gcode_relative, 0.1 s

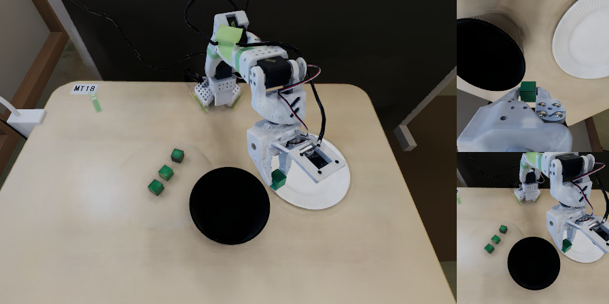R 270 86 122, 39 12 -91, -49 87 -9, 19. Camera 441 -11 456, -54 6 -84, 5 100 4

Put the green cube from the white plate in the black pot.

G91 G1 X4.2 Y-8.7 Z-0.1 A0.9 B0.0 C-3.8 S0.0
